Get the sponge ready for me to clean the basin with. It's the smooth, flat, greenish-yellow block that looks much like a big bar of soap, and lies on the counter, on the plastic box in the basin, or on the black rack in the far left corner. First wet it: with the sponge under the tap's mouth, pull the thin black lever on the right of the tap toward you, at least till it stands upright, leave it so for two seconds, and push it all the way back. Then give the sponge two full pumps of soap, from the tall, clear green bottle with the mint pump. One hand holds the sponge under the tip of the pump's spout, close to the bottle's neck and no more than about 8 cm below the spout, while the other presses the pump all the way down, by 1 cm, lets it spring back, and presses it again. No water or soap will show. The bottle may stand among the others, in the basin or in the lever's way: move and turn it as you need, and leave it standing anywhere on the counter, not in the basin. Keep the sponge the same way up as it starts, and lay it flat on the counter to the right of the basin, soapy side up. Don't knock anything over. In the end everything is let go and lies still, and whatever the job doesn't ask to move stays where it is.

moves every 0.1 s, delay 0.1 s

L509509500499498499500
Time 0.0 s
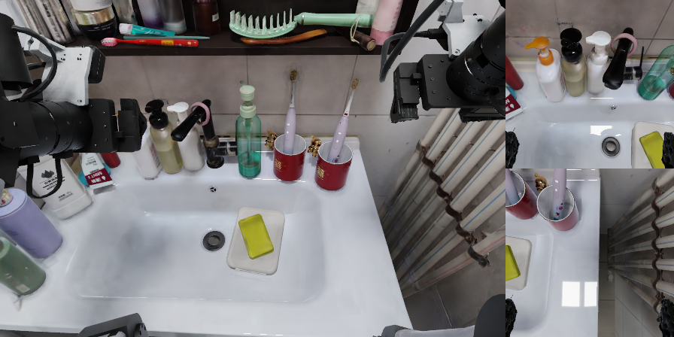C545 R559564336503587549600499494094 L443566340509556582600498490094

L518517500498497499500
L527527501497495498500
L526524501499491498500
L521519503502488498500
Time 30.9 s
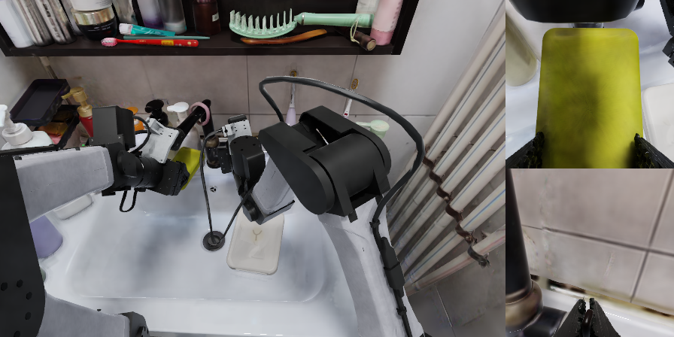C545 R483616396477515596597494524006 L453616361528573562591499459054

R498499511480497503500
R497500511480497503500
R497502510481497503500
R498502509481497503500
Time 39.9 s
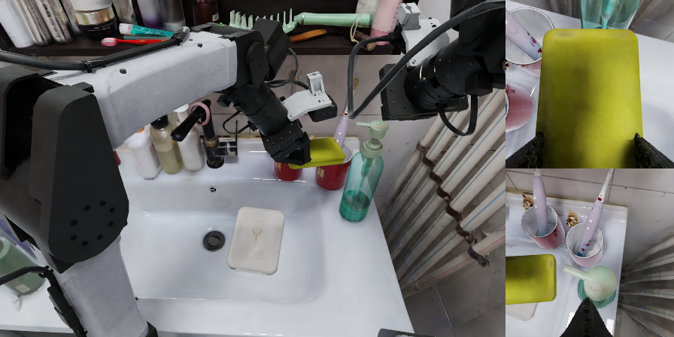C545 R549567347494576564600501509000 L520593351556583507516498401054

R502509508489494497500 L516498503
R503519510483491497500 L517498503
R503526509479490497500 L516498503
R503529506477489497500 L516498503
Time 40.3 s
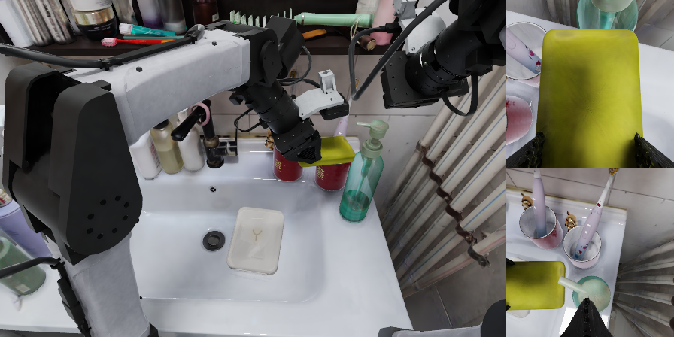C545 R551567352493581558599498515000 L526592352556583507515498401054

R501528502477488497500 L510499502
R501526500478489497500 L504500502
R500530495483492498500
R499534491486495499500 L498500501
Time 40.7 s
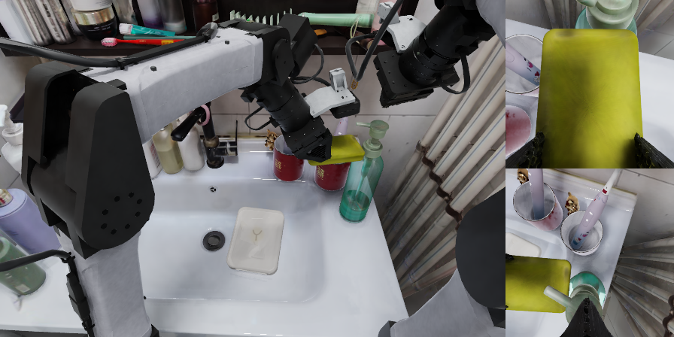C545 R551572356490589544597498525000 L529592352556583507515498401054

R499529489490497500500 L498500501
R499524491491498500500
R500515494494499500500
R500512495495499500500
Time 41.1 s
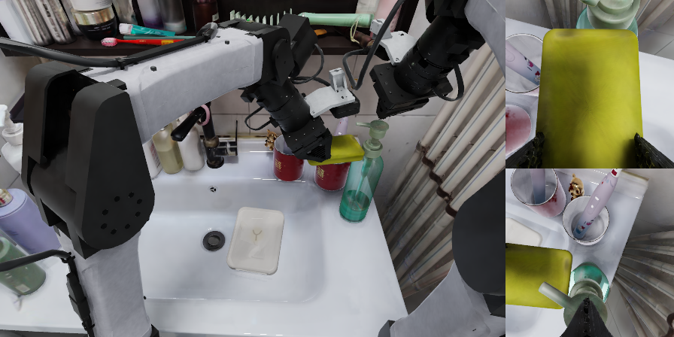C545 R551576354489591539596500527000 L529592352556583507515498401054

R500524488490500500500
R501534483485500500500
R501538480483500500500
R501535479483500499500
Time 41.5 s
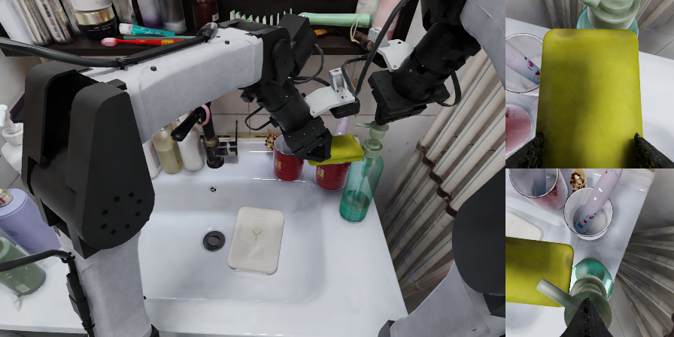C545 R551579353489592536596501527000 L529592352556583507515498401054

R502538476480500499500
R502539474479501499500
R501539473478501500500
R501541471477501500500
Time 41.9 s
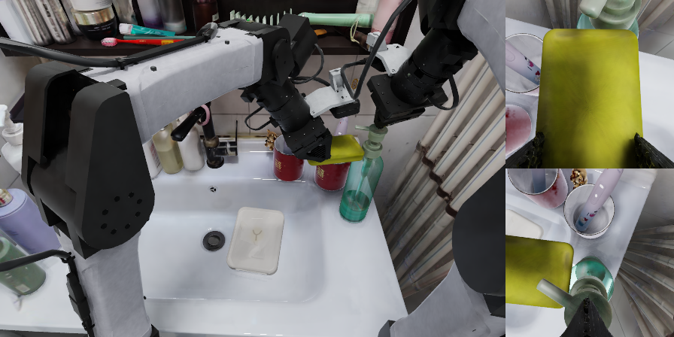C545 R551581352489593535596501528000 L529592352556583507515498401054

R501541470476501500500
R501543468475501500500
R501545466474501500500
R501546465473501500500
R501546464473501500500
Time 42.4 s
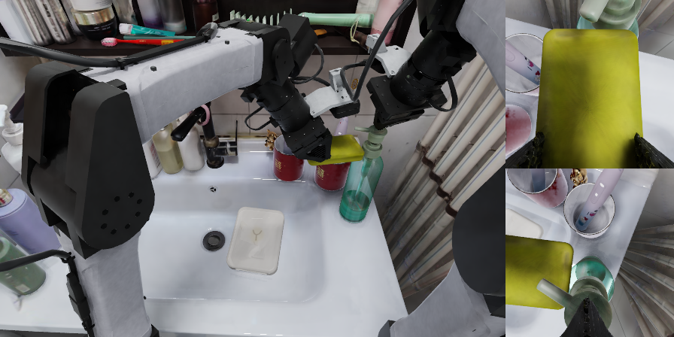C545 R551581353489593535596501528000 L529592352556583507515498401054

R501545465473501500500
R501544464473501500500
R501544464473501500500
R501544464473501500500
R501545464473501500500
R501544464473501500500
R501544464473501500500
R501530475481501500500
R501517486489500500500
R500504493494500500500
R500489500501500499500
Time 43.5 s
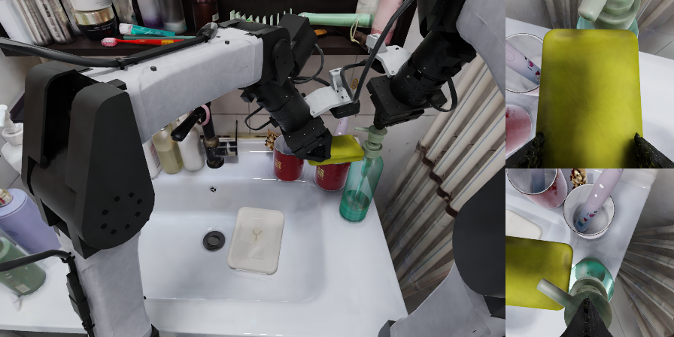C545 R551581353489593536596501528000 L529592352556583507515498401054

R501485500
R500487497
R500495494495500500500
R500503495494500500500
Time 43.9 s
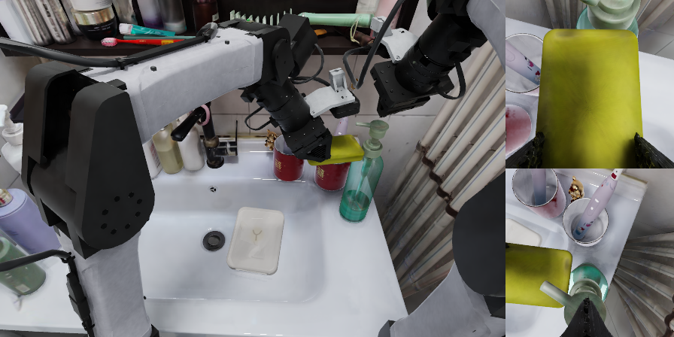C545 R551573354490590541596498528000 L529592352556583507515498401054

R500510494493500500500
R500512495493500500500
R500516496493500500500
R500522496494500500500
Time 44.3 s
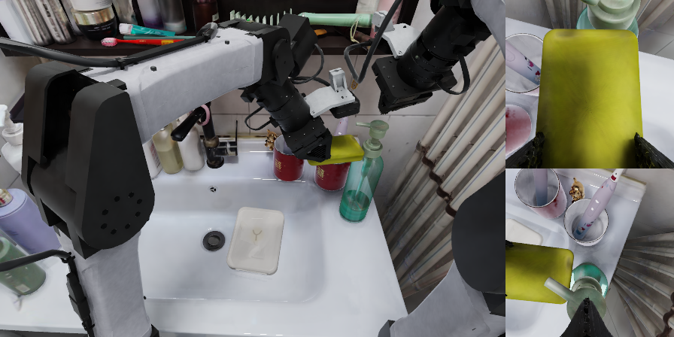C545 R551574353489591540596499528000 L529592352556583507515498401054

R501533491489500500500
R501539487486501500500
R502535487487501499500
R502529489489501499500
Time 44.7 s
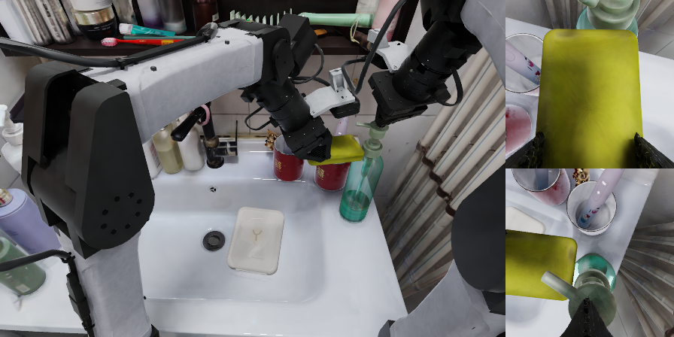C545 R551580352488593534596502528000 L529592352556583507515498401054

R502533484486501499500
R502532482484501499500
R502534479483501499500
R502535477481501499500
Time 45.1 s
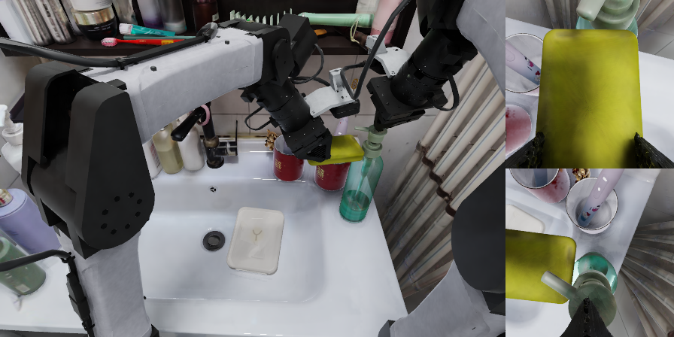C545 R551581351488594533596502528000 L529592352556583507515498401054

R502538475480501499500
R502540474479501499500
R502542472477501499500
R502544470476501499500
R502546469475501499500
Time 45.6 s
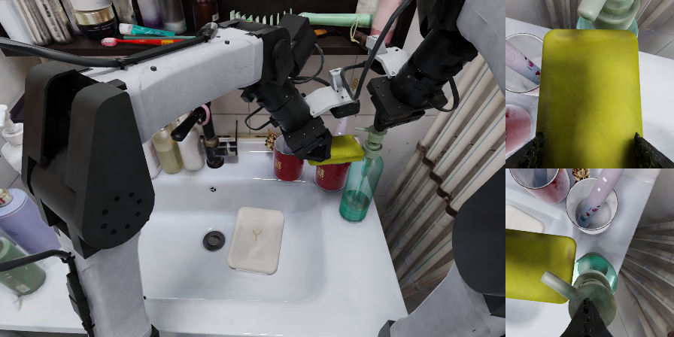C545 R551581351488594533596502528000 L529592352556583507515498401054

R502545469475501499500
R502544470475501499500
R502544470475501499500
R502544470475501499500
R502544470475501499500
R502544470475501499500
R502544470475501499500
R502544470475501499500
R502532479482501499500
R502520489489501499500
R502518490490501499500
R501505497496500499500
R501492504502500499500
R501490505503500499500
R501486502504500500514
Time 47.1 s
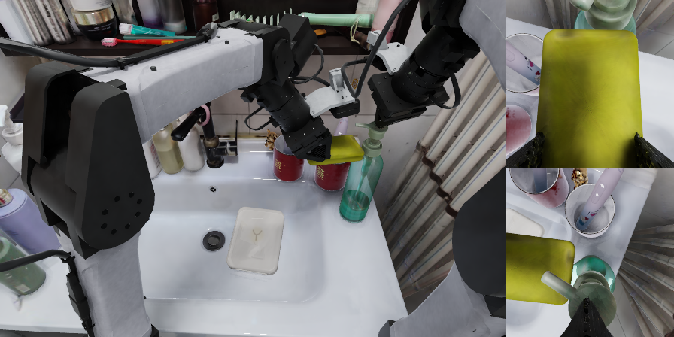C545 R551578353489592537596500528000 L529592352556583507515498401054

R501484498504500501506
R503473491509500503517 L493502490
R504466482514500505513 L485505481
R503465475516499506535 L483511470
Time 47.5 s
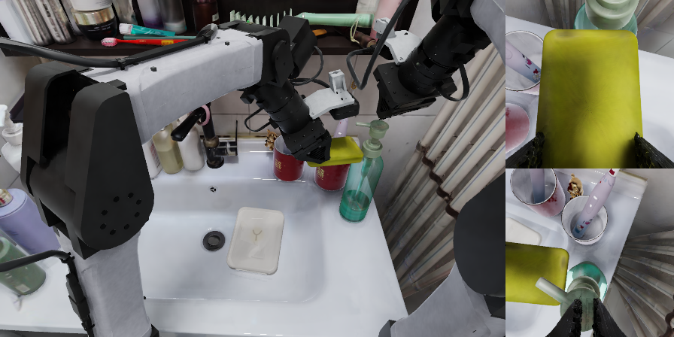C545 R553574352488590543597500526021 L527595349553584504515495401054

R500466472517498506525 L488508468504501497500
R497475478515497505514 L494505474507501495500
R497484486512497505515 L509511482507502495500
R497488491511496504514 L522518487507502495500
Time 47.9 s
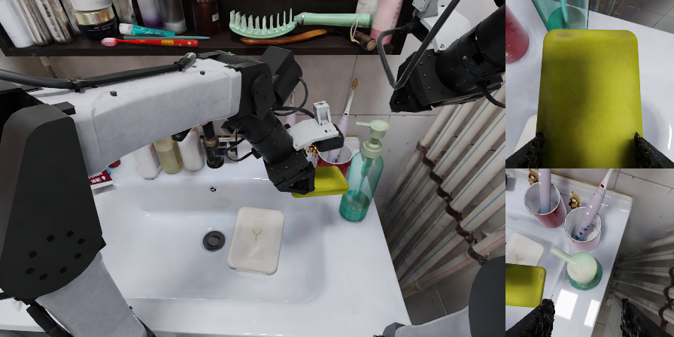C545 R555564343486582555597500525052 L520601337553585502515494401054

R498488494511497503508 L530525490506502496500
R498489498509497502500 L523516496505501496500
R496491501508497501500 L524515499506500496500
R496494504506497501500 L527519499506500496500
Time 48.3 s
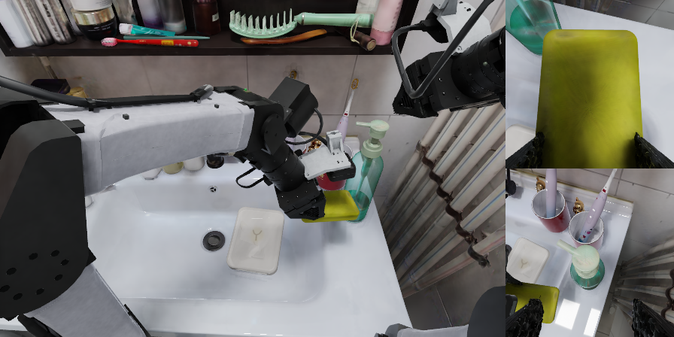C545 R555562341483579559597502526060 L526608332553584502511495401054

R497496504505498500500 L530530492504501497500
R498496503504498500500 L524524495503501497500
R499496503504498500500 L524527497503500497500
R499496503504499500500 L526528497503499497500
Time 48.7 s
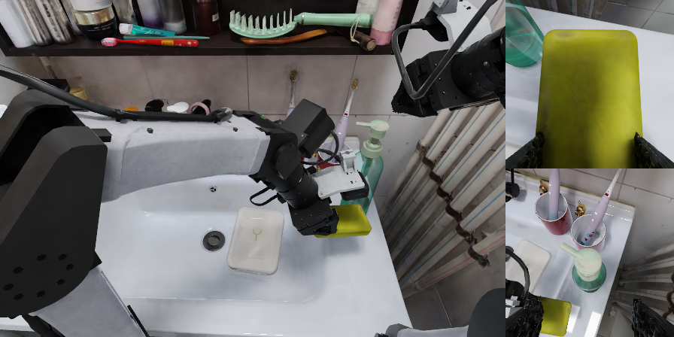C545 R554561341482578560596501527060 L532615327554584501509496400054

R499497502503499500500 L531535491503501498500
R499498501 L525527494502500498500
L523529497503500498500
L523530499503499497500
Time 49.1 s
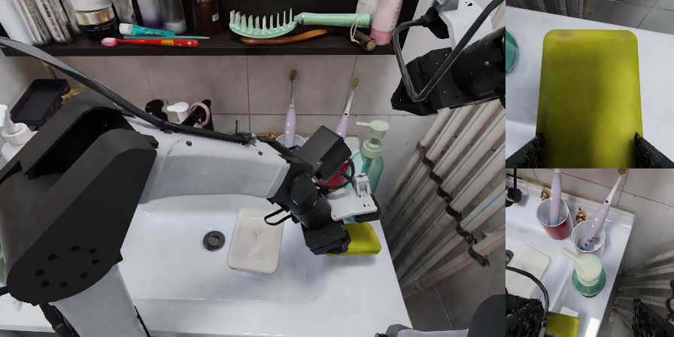C545 R554560342481576562596501528060 L537624323553585500506496400054

L522531498503500497500
L517535498502500498500
L512533502503499497500
L510528505503499496500
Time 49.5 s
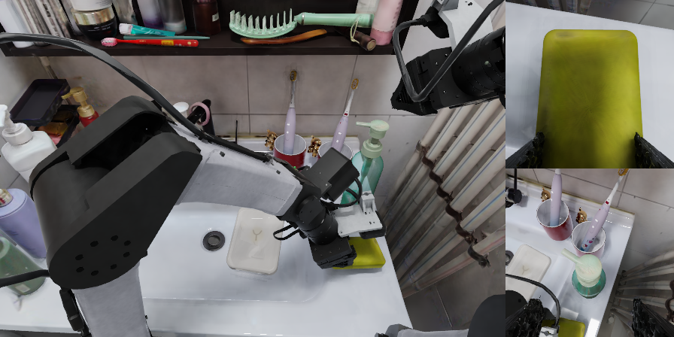C545 R554560342481576563596501528060 L541634321553585500506496400054

L509526505503499497500
L509516505503499497500
L508510504503499497500
L505509502
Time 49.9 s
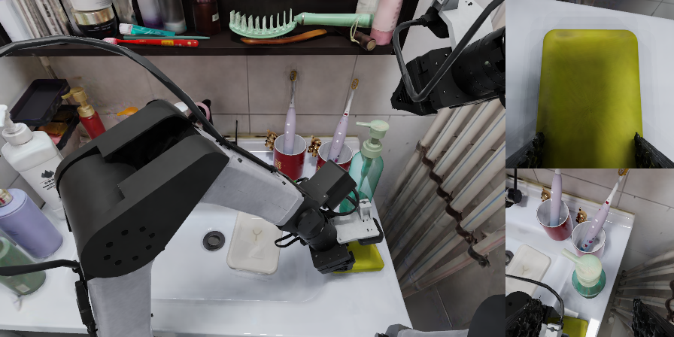C545 R554560342481576563596501528060 L542638322555584501506497400054

L504509501
L504508501501500500527
L503509500501500500527
L502507500501500500516
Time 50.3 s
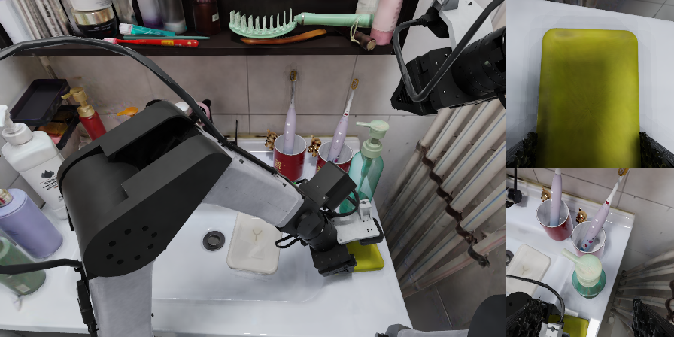C545 R554560342481576563596501528060 L542640322555584502507498400079

L502503500
L502500501
hold
L495490499
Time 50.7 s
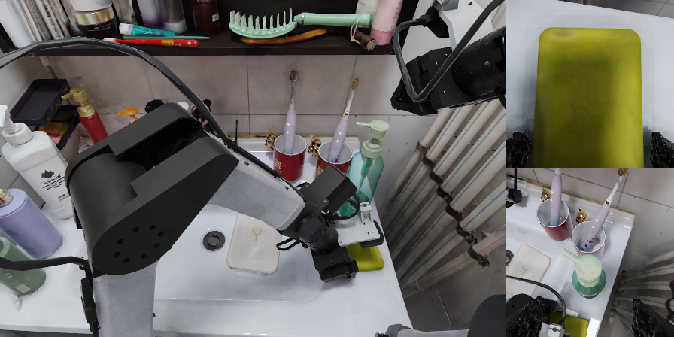C545 R554560342481576563596501528060 L543640322556583503507499400079

L489479498
L483466498
L478453497
L481453498
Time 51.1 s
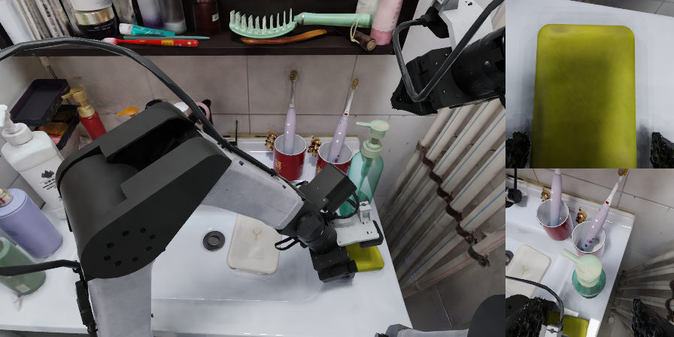C545 R554560342481576563596501528060 L541635321555583503507499400079

L480455499
L481460498
L483459498
L488455499
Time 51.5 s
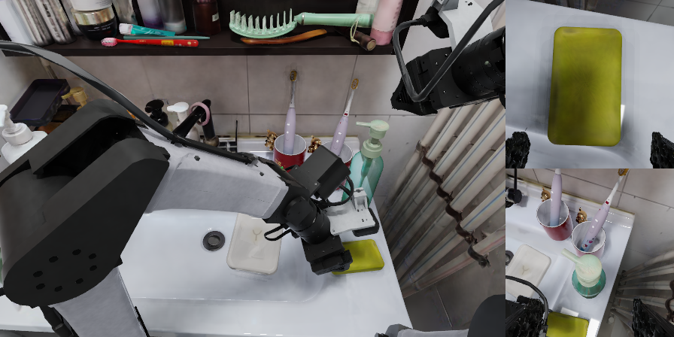C545 R554560342481576563596501528060 L536627321553584503509498400079

L492460500500503498500
L492465499500503498500
L492469499500503498500
L492469499500503498500
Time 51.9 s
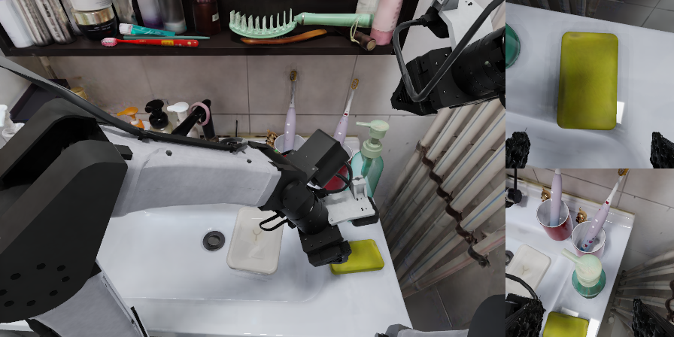C545 R554560342481576563596501528060 L534622321553585503509498400079

L495467499501503497500
L496466500501503496500
L496468500501503496500
L495468500501503496500
